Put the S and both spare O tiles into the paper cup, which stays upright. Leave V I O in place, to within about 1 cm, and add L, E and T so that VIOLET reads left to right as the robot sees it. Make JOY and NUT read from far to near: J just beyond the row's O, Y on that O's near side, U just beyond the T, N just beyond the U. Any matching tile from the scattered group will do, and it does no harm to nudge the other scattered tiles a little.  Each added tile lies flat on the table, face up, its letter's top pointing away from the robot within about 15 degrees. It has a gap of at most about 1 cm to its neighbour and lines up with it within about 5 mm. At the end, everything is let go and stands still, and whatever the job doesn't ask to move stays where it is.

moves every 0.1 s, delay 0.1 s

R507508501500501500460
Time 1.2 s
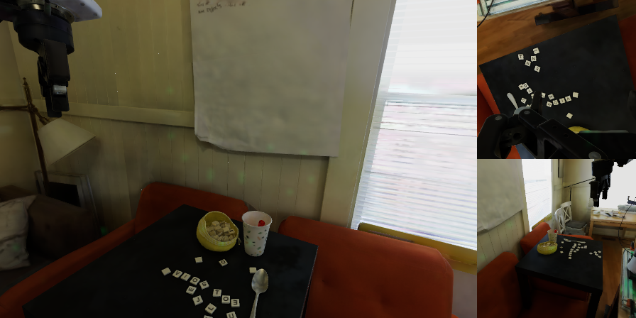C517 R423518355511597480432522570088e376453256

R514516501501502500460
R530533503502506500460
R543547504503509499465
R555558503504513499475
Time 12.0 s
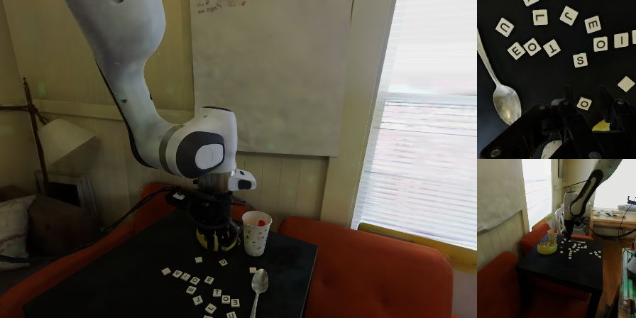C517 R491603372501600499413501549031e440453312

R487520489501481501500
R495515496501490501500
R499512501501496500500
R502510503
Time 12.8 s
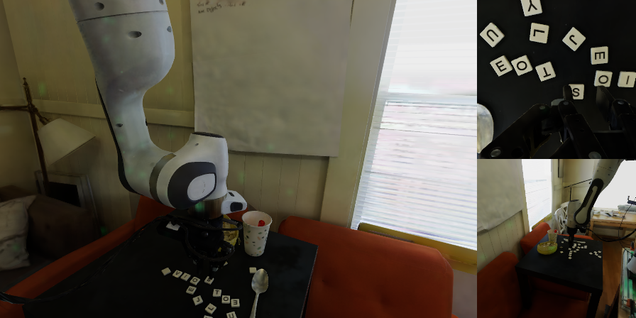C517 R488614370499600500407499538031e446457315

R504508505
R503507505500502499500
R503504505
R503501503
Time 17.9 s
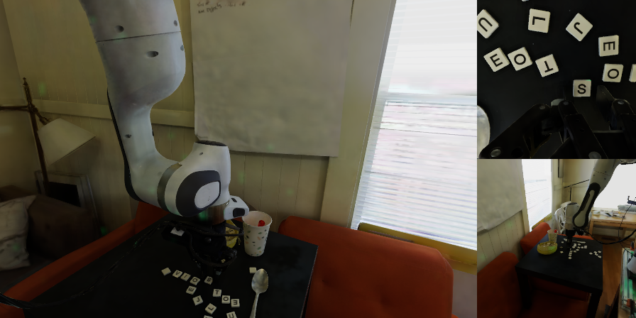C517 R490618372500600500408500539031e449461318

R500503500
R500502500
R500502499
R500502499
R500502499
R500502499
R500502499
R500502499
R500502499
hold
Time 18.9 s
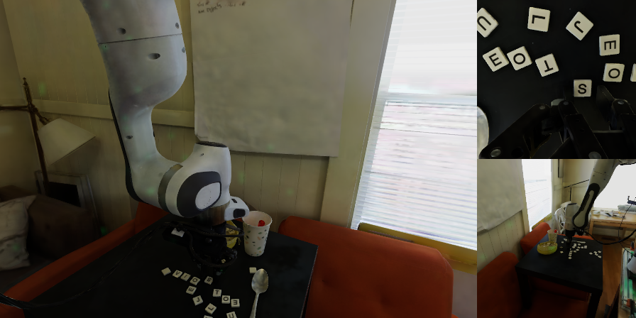C517 R490618373500600500408500539031e450461318

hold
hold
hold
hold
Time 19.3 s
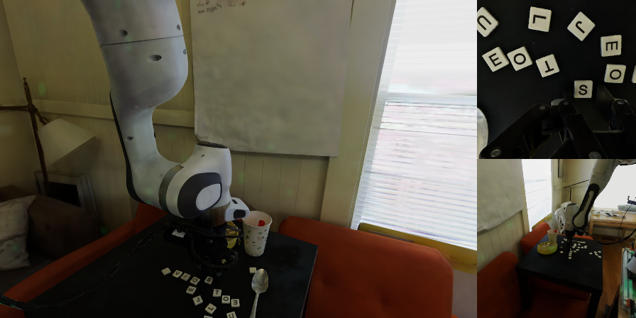C517 R490619372500600500407500538031e450462318

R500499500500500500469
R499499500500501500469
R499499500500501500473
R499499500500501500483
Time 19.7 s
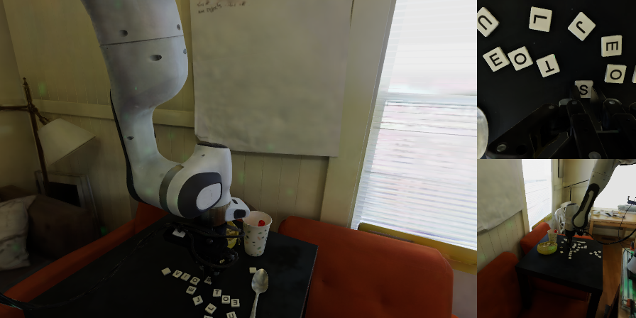C517 R490619372500600499407500538017e450461318

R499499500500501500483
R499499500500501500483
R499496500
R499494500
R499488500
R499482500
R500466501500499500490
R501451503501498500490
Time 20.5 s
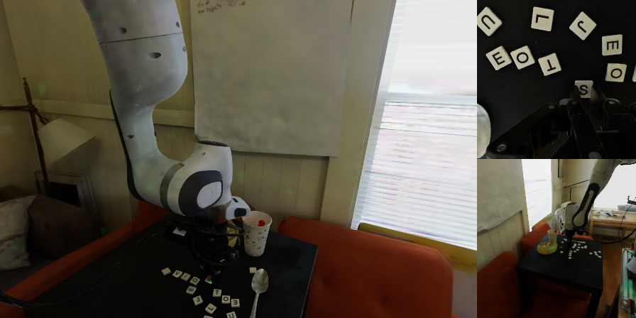C517 R491617373500600499407500538017e448460317

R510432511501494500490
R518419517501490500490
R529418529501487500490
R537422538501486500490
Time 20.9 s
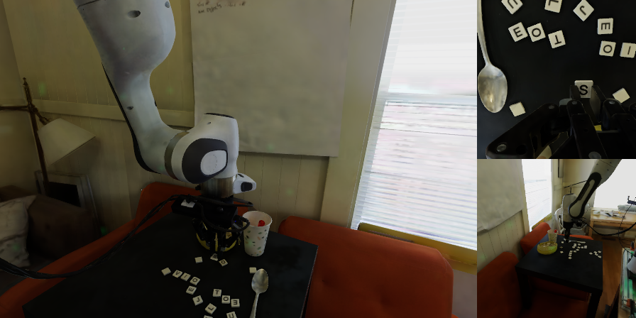C517 R495600377500600499405501532017e442454313

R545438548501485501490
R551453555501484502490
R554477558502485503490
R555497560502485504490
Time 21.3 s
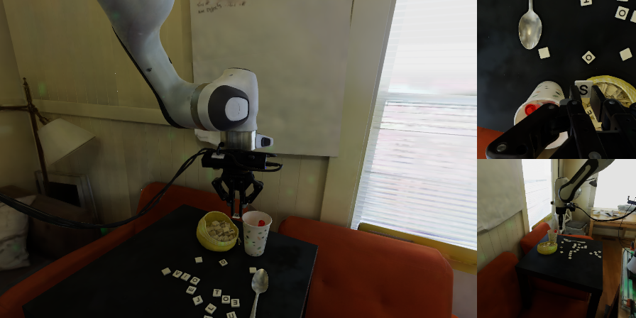C517 R510577392503600498401503515017e442454313

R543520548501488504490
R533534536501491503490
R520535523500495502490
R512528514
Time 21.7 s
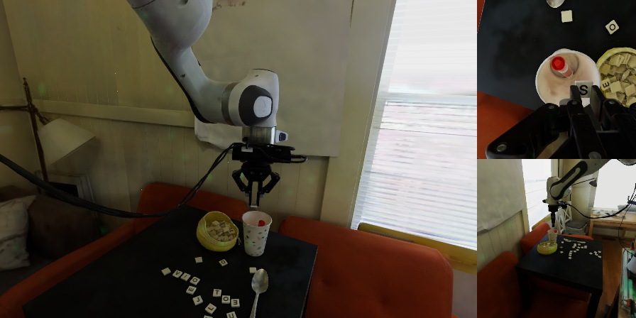C517 R519582403500600499400500506017e451463319

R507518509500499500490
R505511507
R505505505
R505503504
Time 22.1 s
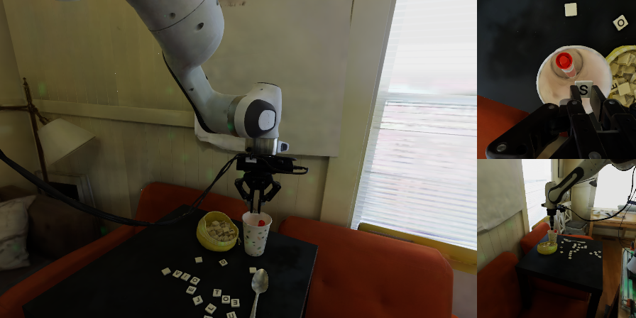C517 R520586404498600498400499505017e454467321

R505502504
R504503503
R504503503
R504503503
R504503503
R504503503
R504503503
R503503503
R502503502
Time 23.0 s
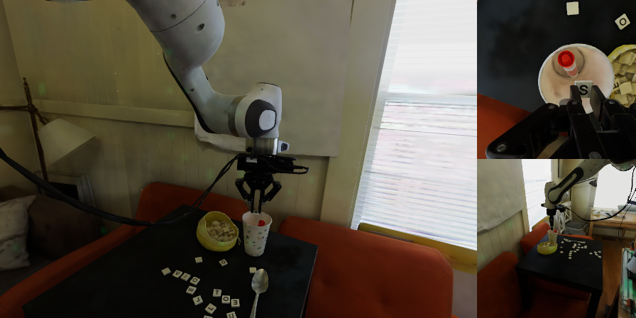C517 R520587405499600498400499504017e455467321

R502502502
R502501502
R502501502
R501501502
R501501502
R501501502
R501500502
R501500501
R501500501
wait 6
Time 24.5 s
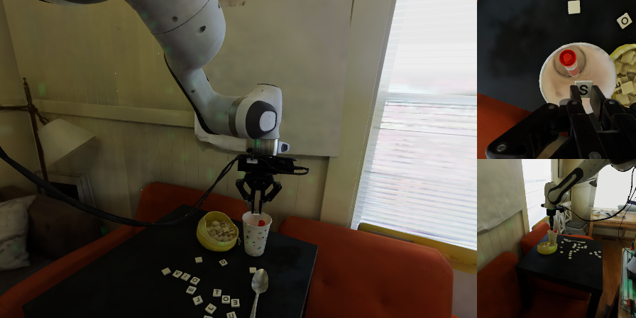C517 R521587405499600499400499504017e455467322

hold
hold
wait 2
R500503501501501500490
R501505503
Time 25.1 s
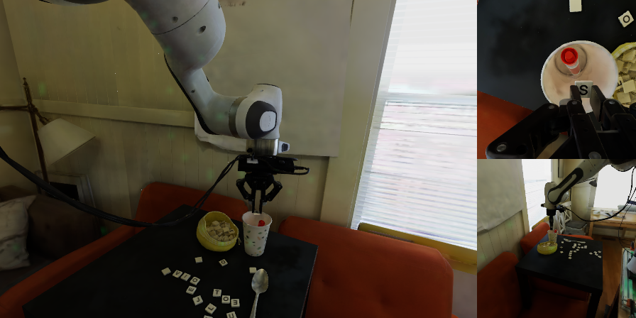C517 R521587405500600499400500504017e455468322

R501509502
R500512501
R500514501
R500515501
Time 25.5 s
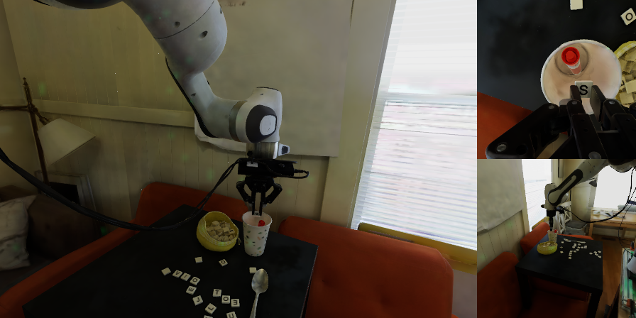C517 R521589406500600500400500505017e456469322

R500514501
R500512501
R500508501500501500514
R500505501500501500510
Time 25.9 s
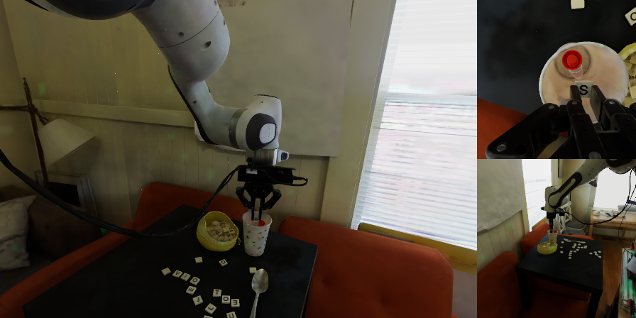C517 R521594406499600500400499505017e457470323

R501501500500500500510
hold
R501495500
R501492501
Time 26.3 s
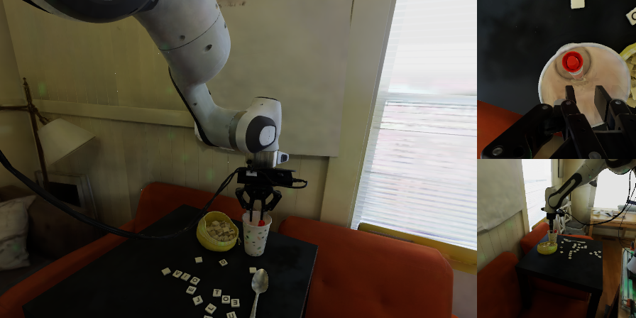C517 R521595406499600500400499505027e457471323

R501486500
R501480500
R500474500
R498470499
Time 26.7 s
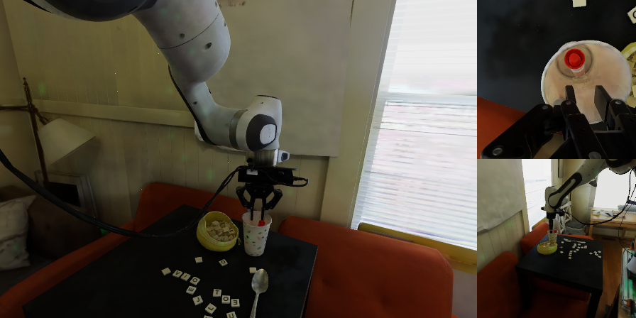C517 R522592407501600501400501505027e457470323

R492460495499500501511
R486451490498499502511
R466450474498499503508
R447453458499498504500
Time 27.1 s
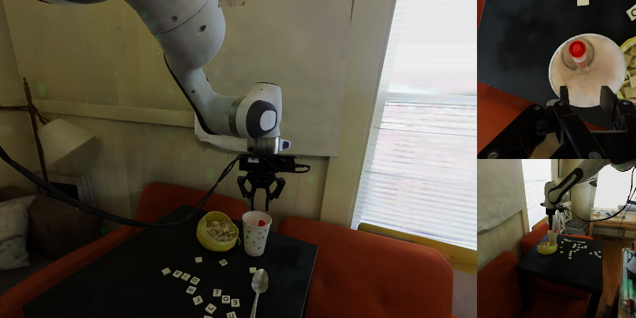C517 R523584407503600501400503505039e454466321

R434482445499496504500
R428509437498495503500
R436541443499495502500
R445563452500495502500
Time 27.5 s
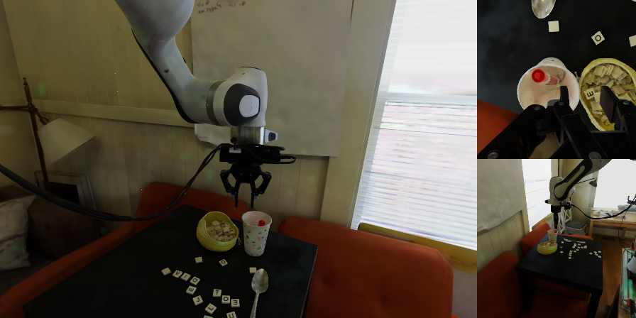C517 R507582393501600499400501503038e444456315

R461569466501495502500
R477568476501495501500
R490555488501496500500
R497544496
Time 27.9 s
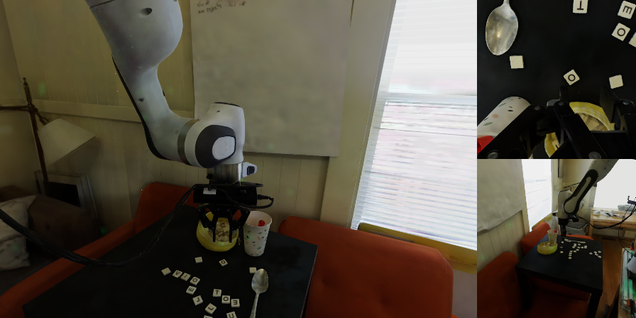C517 R497601384500600499400500499038e445456314

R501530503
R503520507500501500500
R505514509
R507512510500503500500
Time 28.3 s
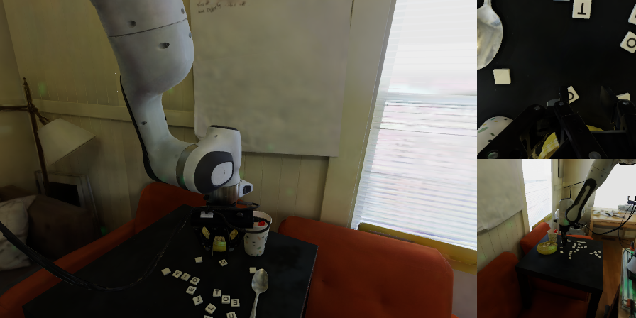C517 R495611383499600500400499498038e450461317

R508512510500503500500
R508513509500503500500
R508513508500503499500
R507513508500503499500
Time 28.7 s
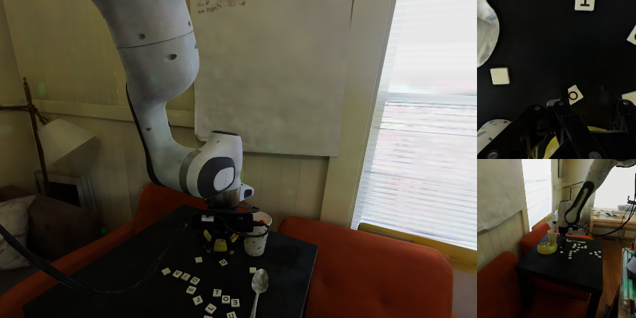C517 R496614385499600500400499500038e452464320

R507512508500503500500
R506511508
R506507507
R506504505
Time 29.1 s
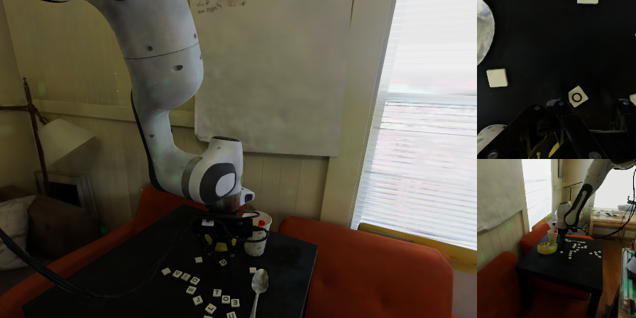C517 R497618386499600500400499502038e454466321

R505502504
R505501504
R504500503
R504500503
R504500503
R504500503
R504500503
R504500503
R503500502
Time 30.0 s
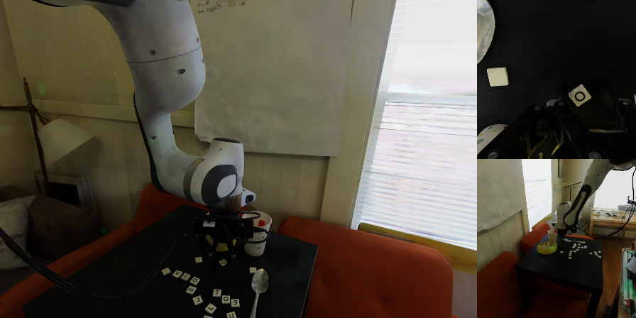C517 R497619387499600501400499503038e455467322

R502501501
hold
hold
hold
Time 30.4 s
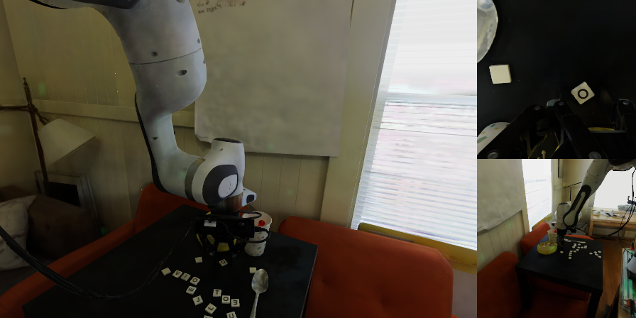C517 R498619388500600501400499503038e455468322

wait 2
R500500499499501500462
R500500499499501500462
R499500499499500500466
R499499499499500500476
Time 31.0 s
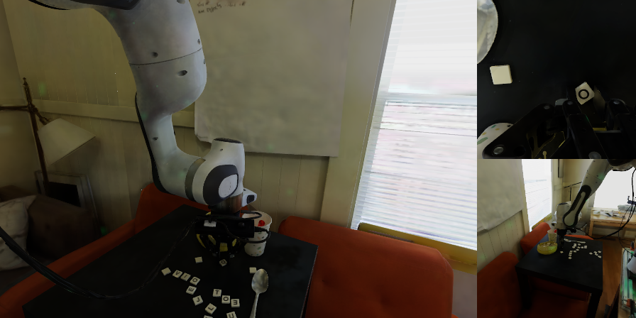C517 R498619388500600501400500504024e455468323

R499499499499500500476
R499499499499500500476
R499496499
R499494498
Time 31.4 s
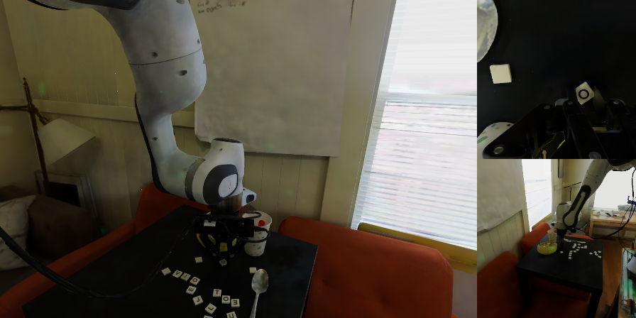C517 R498619388500600500400500503024e455468323

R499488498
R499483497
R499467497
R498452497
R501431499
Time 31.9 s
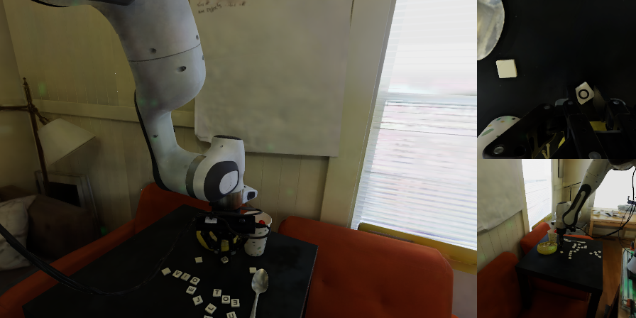C517 R499616389501600501400501503024e453466322

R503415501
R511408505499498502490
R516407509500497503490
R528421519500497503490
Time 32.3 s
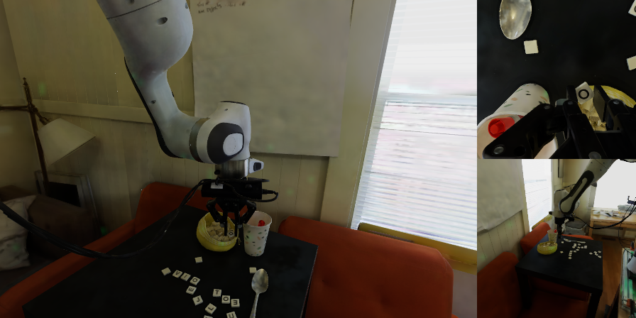C517 R505590392503600499400503505024e446458316

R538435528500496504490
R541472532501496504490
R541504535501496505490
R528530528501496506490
